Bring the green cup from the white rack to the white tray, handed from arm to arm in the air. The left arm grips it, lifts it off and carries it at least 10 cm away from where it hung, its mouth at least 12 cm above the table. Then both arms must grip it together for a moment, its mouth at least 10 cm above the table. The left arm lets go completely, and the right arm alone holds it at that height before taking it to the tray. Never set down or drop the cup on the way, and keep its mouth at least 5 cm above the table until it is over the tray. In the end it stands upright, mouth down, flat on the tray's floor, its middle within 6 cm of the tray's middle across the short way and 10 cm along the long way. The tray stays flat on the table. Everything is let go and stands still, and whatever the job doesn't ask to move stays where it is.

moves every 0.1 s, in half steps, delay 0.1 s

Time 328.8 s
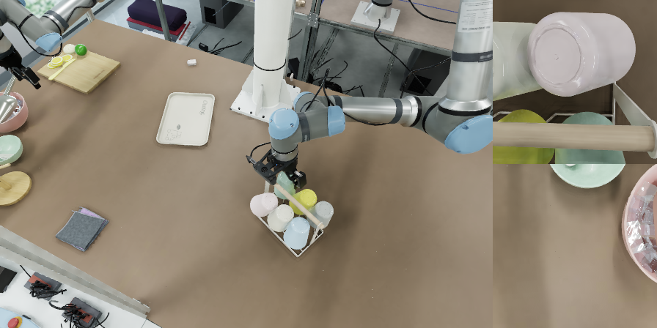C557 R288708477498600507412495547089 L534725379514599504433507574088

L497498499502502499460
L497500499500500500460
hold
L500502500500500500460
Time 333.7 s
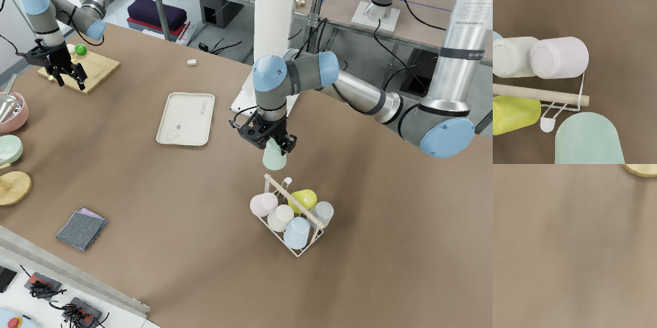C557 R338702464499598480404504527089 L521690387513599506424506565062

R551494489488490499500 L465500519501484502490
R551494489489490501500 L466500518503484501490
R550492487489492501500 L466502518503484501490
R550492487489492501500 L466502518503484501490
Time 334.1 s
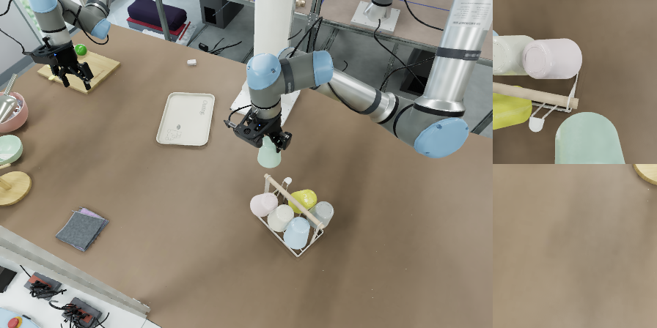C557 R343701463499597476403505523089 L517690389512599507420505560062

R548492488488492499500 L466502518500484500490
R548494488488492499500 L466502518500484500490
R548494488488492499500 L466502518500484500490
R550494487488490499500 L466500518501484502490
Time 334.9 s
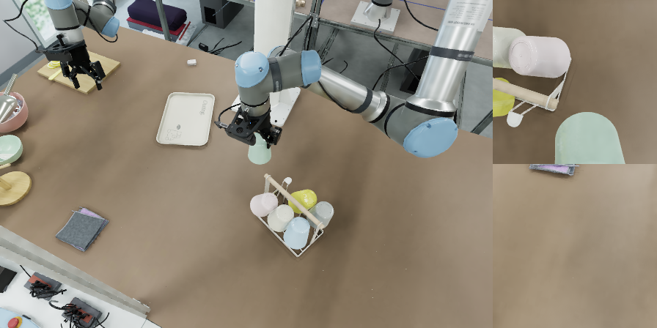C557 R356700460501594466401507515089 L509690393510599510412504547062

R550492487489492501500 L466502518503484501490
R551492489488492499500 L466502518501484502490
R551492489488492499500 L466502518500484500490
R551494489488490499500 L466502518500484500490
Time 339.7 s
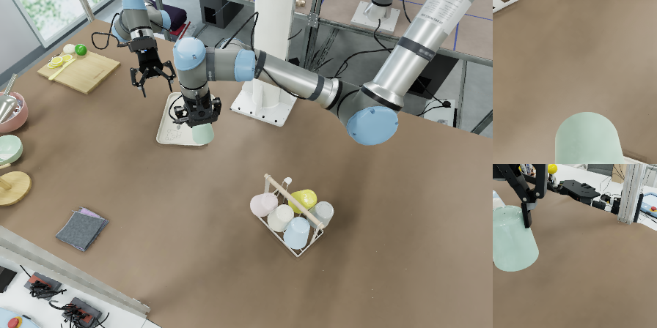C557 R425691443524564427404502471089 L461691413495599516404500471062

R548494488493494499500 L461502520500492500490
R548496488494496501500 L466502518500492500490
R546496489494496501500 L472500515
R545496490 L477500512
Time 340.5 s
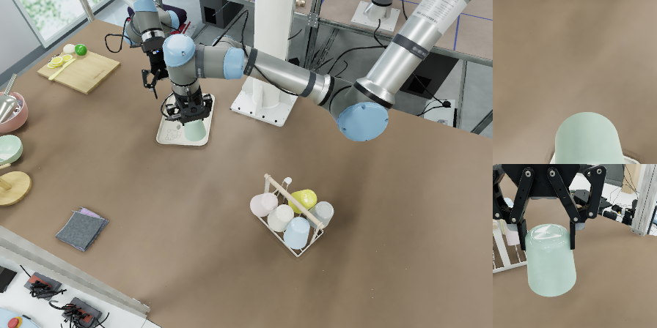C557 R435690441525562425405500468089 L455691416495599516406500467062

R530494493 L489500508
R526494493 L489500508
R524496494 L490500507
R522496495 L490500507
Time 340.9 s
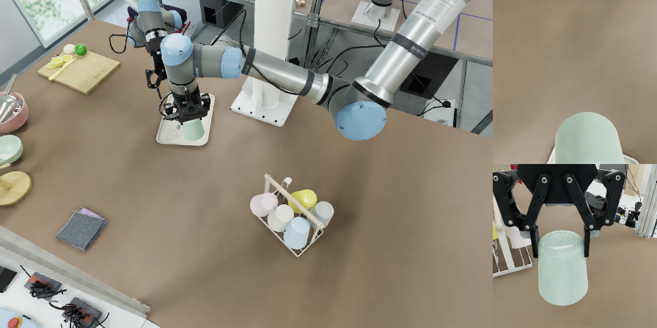C557 R438690440526561425405500467089 L453691416495599516406500467062

R518496495 L492500506
R516496496 L494500505
R514496497498498501500 L496502505
R514496497 L498502505
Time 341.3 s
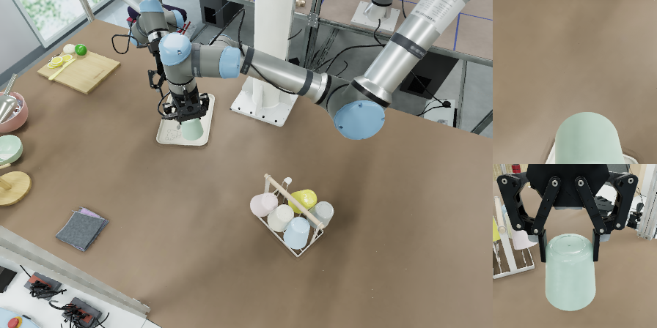C557 R440690439526561425406500467089 L453691417495599516406500467062

R514496497 L500500504
R514496497
R512496496
R512496496
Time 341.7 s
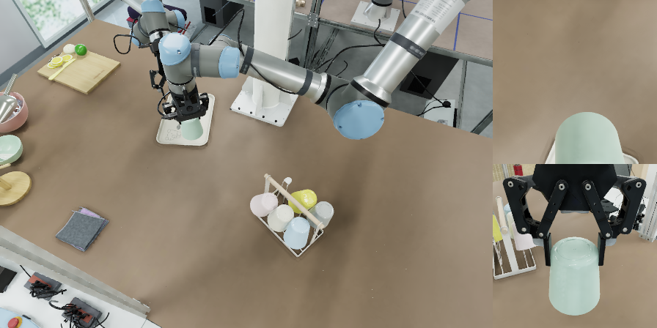C557 R442689439526561425406500467089 L452691417495599516406500467062

R510496497
R510496497
R510496497
R511496499
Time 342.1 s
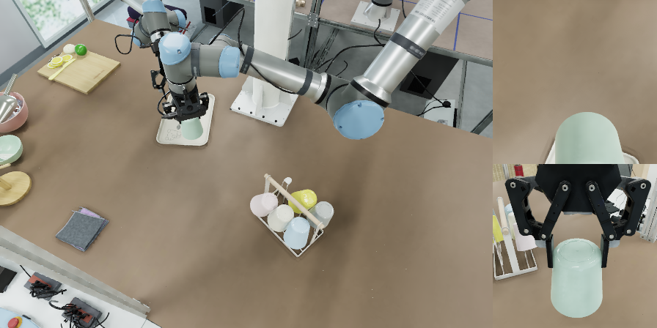C557 R443689439526561425406500467089 L452691417495599516406500467062

R511496499
R511496499
R510496497
R510496497
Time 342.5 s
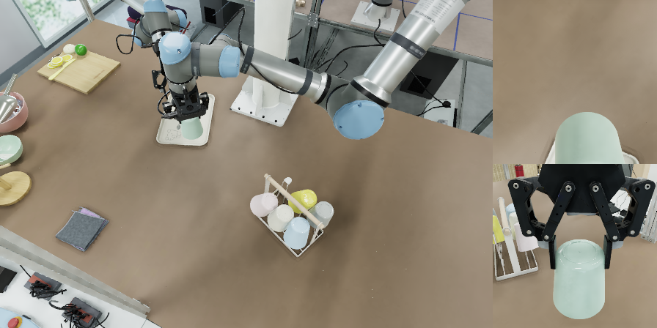C557 R444689439526561425406500467089 L452691418495599516406500467062

R508498498
R506498499
R506498499
R504498498
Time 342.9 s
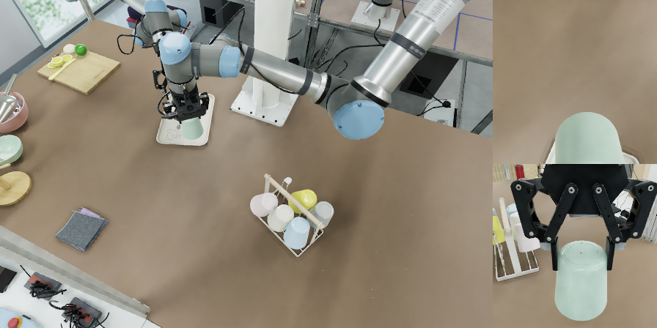C557 R445689439526561425406500467089 L453691417495599516406500467062

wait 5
R503502489
R509506479
R513508468
R510512472
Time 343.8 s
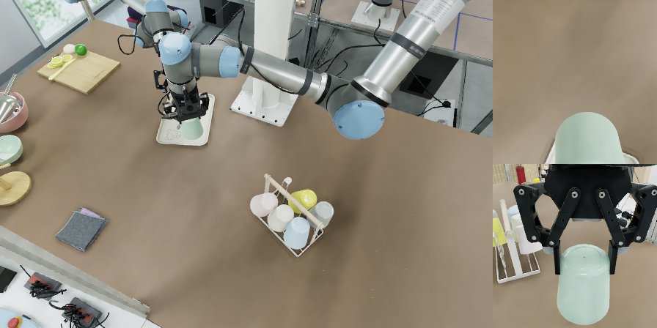C557 R446689437527560425406500466089 L453691417495599516406500467062

R511512469
R512514467
R512516462
R514518459
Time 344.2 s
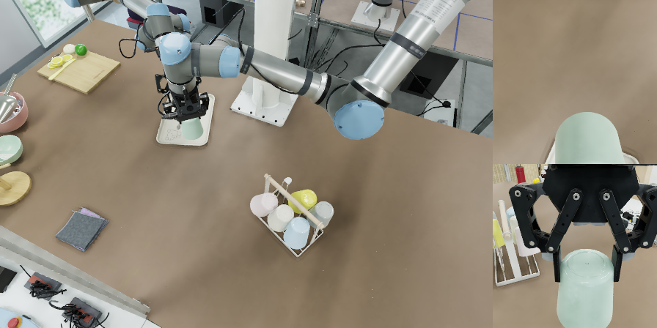C557 R448690432527560425406500466089 L453691417495599516406500467062

R513518457
R515518456
R514516461
R514518461499500498500
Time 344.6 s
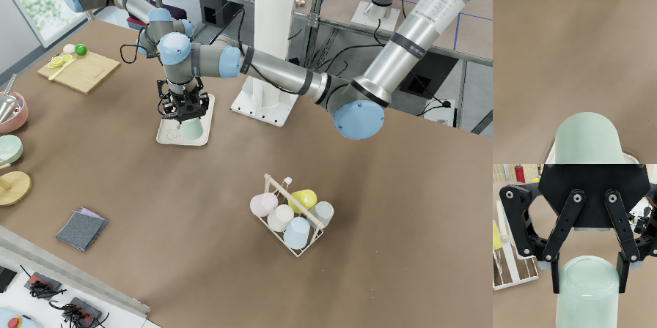C557 R450692427527560425406500466089 L453691417495599516406500467062

R512518462
R512518462
R510518463
R509516466
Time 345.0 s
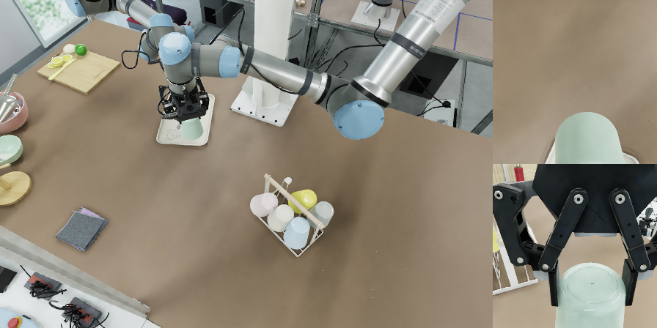C557 R451693424527560425406500466089 L453691417495599516406500467062

R508516469
R507514471
R507514474
R506512477
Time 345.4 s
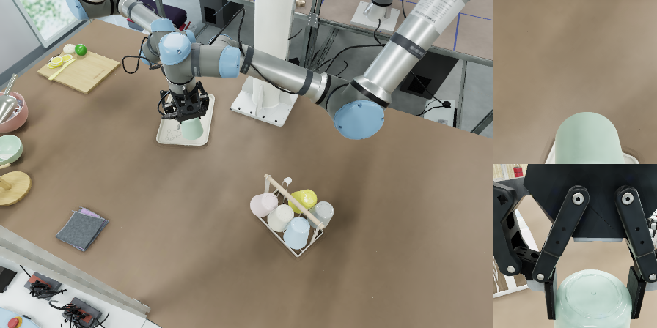C557 R452695420527560425406501466089 L453691417495599516406500467062

R505512479
R506510481
R504510482
R503508485
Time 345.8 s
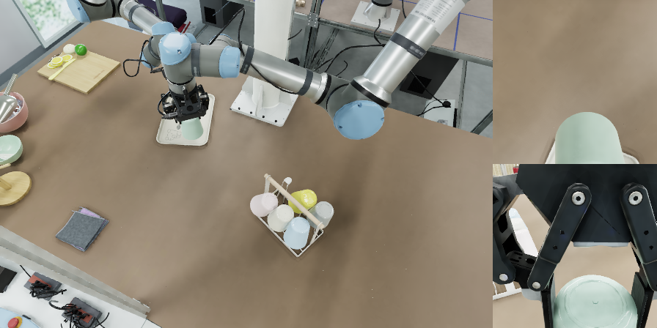C557 R453696418527560425406501466089 L453691417495599516406500467062

R501508486
R501508488
R502508490
R502506490
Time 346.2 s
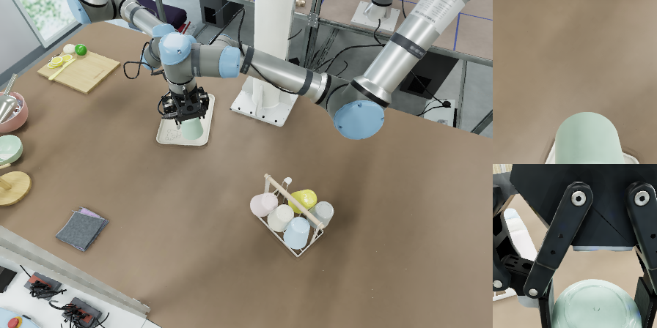C557 R454697416527560425406501466089 L453691417495599516406500467062

R502506490
R502506490
R500506491
R501506493
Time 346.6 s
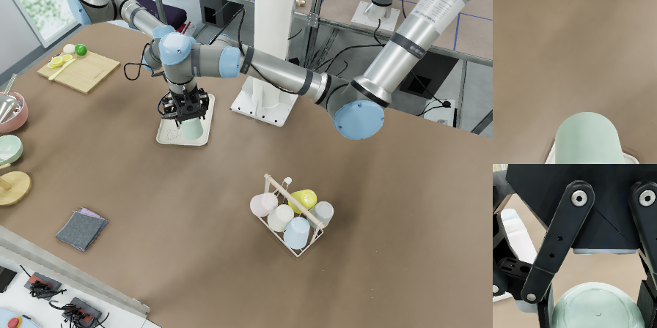C557 R454697415527560425406501466089 L453691417495599516406500467062

R501506493
R501506493
R501506493
R500506491
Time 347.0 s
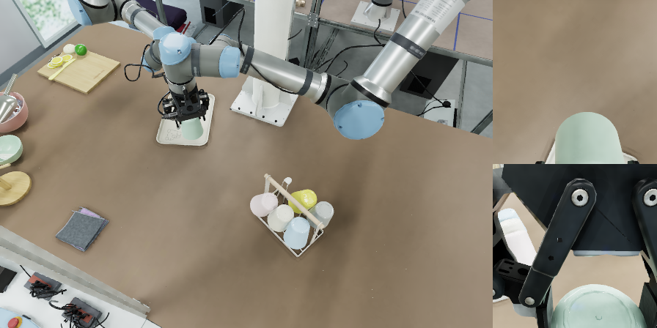C557 R455697414527560425406501466089 L453691417495599516406500467062

R500506491
R500506491
R501506493
R500504496
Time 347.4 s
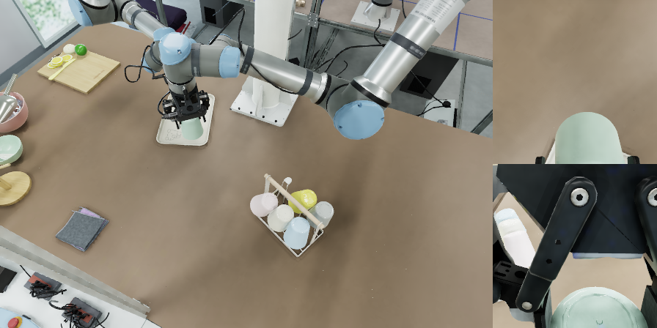C557 R455698413527560425406501466089 L453691417495599516406500467062

R498504496
R499504498
R499504498
hold
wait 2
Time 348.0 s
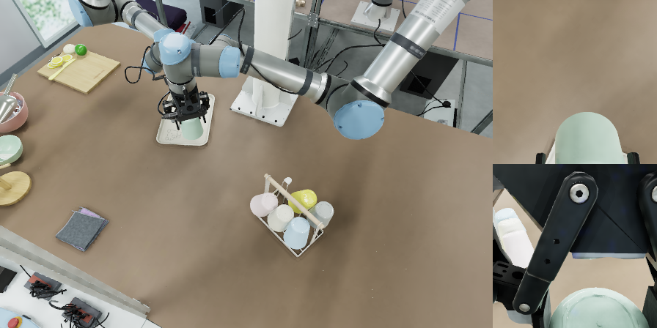C557 R455698413527560425406501466089 L453691417495599516406500467062

R498500501500500500460
R498498501500500500460
R498498501500500500460
hold
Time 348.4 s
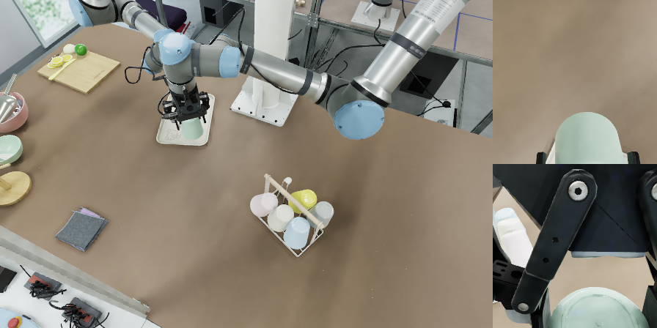C557 R455698413527560425406501466081 L453691417495599516406500467062

R500498500500500500460
R501500502500500500460
R501500502500500500460
R503500501500500500460
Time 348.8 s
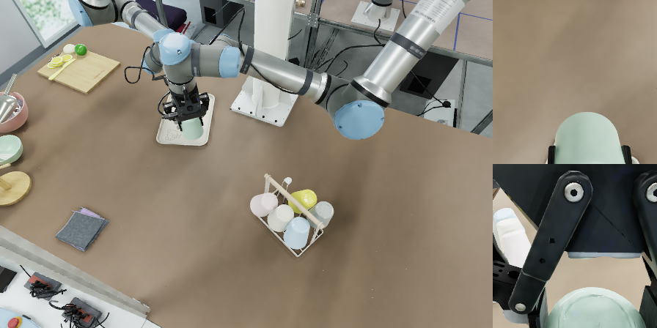C557 R455698413527560424406500466070 L453691417495599516406500467062

hold
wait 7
L499500498500500500527
L499500498500500500527
L500500500500500500527
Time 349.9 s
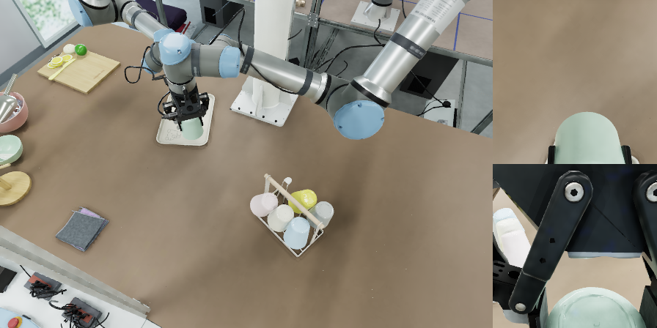C557 R454698413527560424406500467070 L453691417495599516406500467062

L499500498500500500527
L500502500500500500524
L502502499502498499507
hold
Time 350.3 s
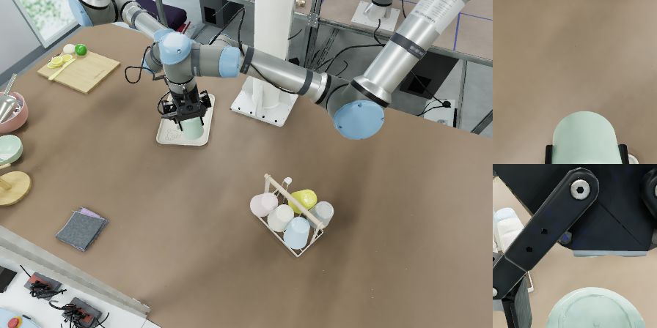C557 R455698413527560425406500466070 L452691417494599516406500467088

hold
hold
hold
hold
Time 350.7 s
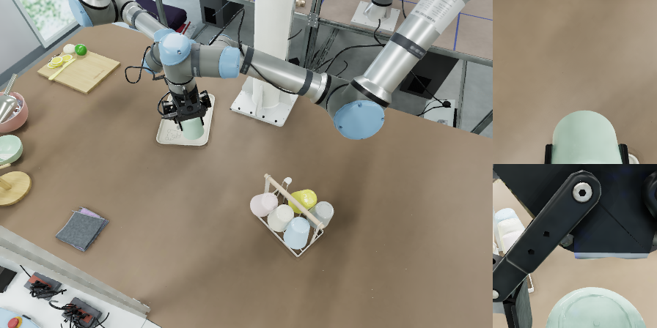C557 R455698413527560424406501466070 L452691417494598517406500466088

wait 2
L503490494
L506480490
L507472487
L510466484
L513462482
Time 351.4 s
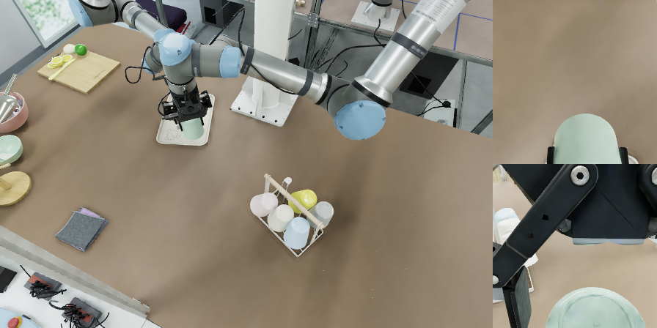C557 R455698413527560425406500466070 L454689416495598517406501466088

L515460481
L517458480
L518458479
L518464479
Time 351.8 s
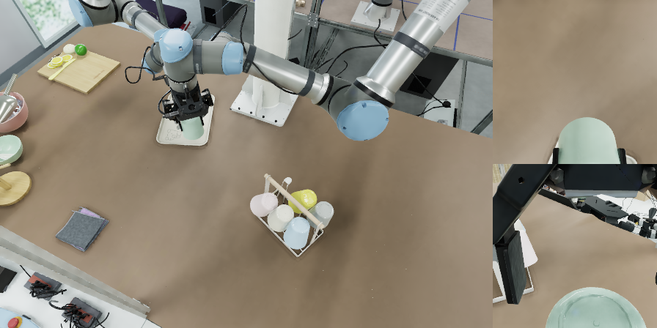C557 R455698413527560425406500466070 L455685413495598517406501466088

L523470479
L526474477
L530478475
L533478473
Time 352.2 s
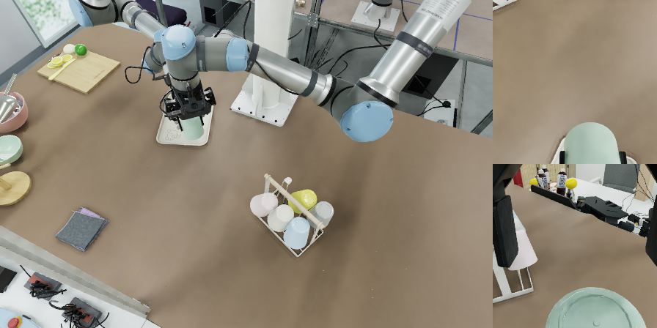C557 R455698413527560424406500466070 L459681410495598517406501466088

L536480474
L536480474
L536480474
R497502506 L536482474
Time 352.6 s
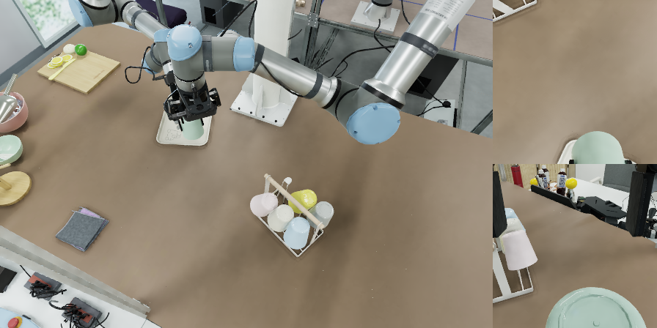C557 R455698413527560424406500466070 L462679407495598517406501466088

R495502512 L538484473
R493504517 L539486475
R494504523 L541488474
R495506525 L541490474
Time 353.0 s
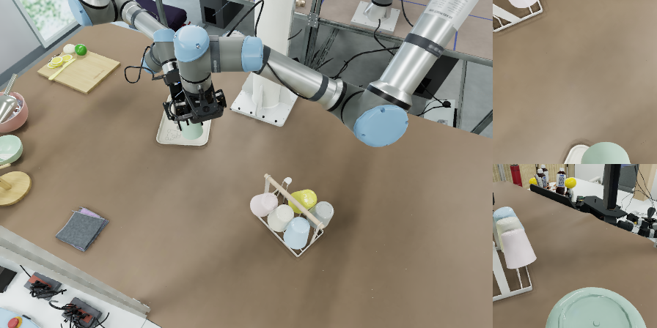C557 R454699414527560424406500467070 L467678404495598517406501466088

R498504522 L534492478
R496506527 L527492483
R494508532 L522494486
R491508539500502500490 L519494490
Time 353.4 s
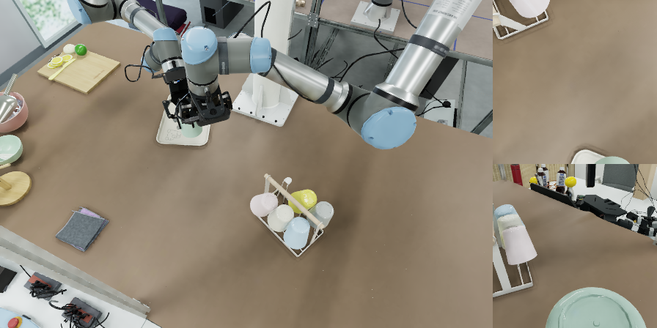C557 R453700417527560424406500467070 L471677401495598517406501466088

R488510542 L518494491
R488510545 L516494492
R488512547500504500490 L515494490
R490508537 L512494493
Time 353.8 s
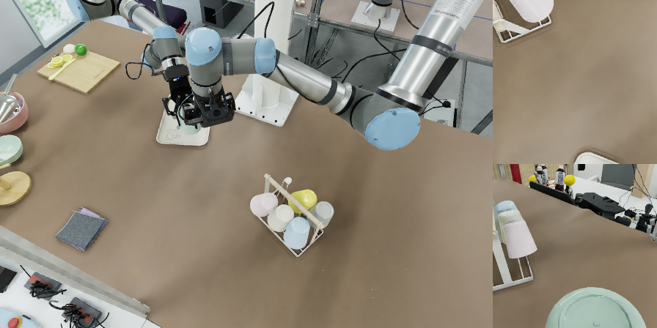C557 R451701422526560424405500468070 L473676400495598517406501466088

R490508537500506500490 L507496496
R490508537500508500490 L504496498
R490510541500510500490
R489512544500510500490
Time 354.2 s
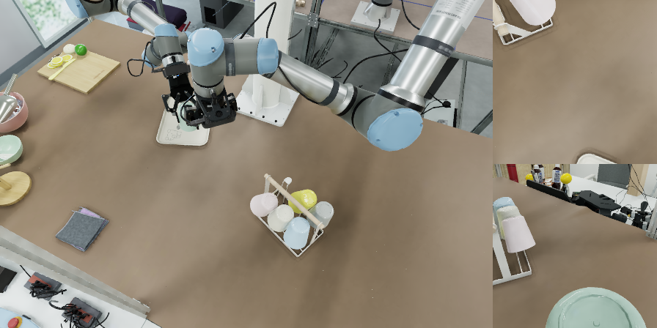C557 R450702426524560423405500470070 L474676399495598517406501466088

R488512545500512500490
R487512548500512500490
R487512548500512500490
R489510540502510499490
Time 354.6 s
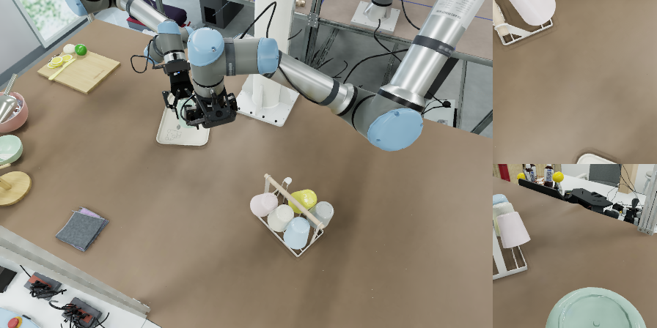C557 R448704431520560422403499475070 L474676399495598517406501466088

R489510540502510499490
R487510541502510499490
R487512543500512500490
R486512546500512500490
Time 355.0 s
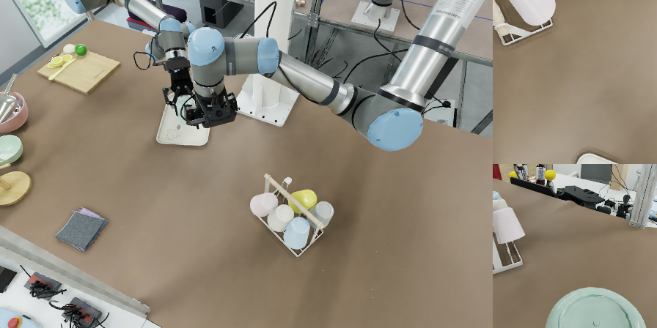C557 R446705436517560422402500479070 L474676399495598517406501466088

R486512546500512500490
R486512546500514500490
R486512546499514498490
R489510540499512498490
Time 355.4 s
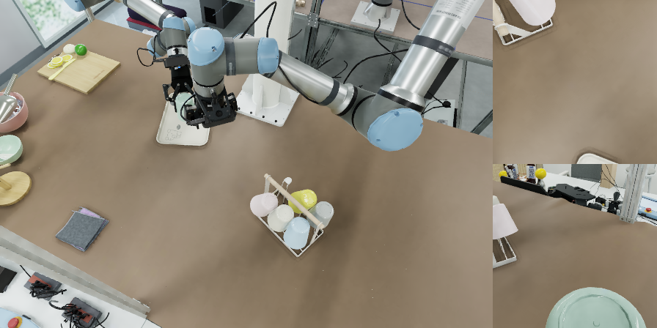C557 R445707441512560421401500485070 L474676399495598517406501466088

R489510540500512500490
R489510540500512500490
R488512542500512500490
R488512545500512500490
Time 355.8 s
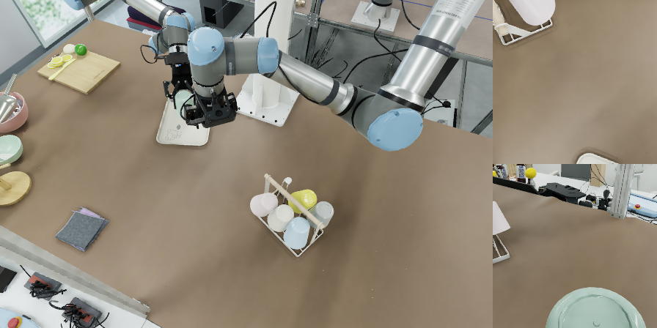C557 R443708447507560420400500490070 L474676399495598517406500466088

R486512546502512499490
R487512548502512499490
R485512549502514499490
R487510541500512500490
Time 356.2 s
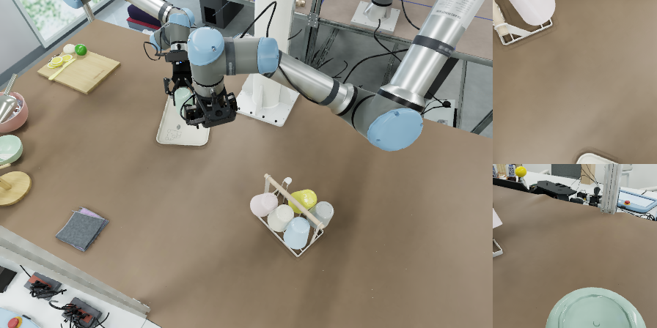C557 R441710452503560420400500496070 L474676399495598517406501466088

R488512538500512500490
R488516538500512500490
R489518540500512500490
R487520541500512500490
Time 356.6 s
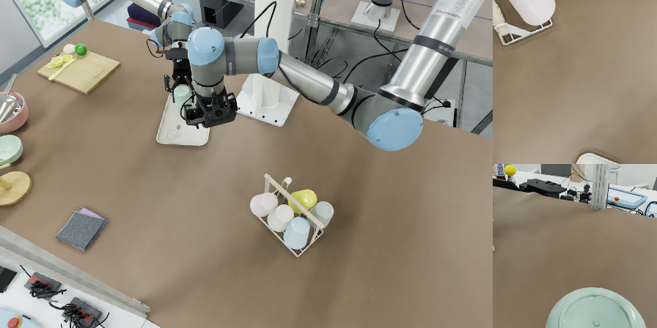C557 R439711456500560420400500500070 L474676399495598517406501466088

R488522542500512500490
R487522543500512500490
R487522543500514500490
R489518535500512500490
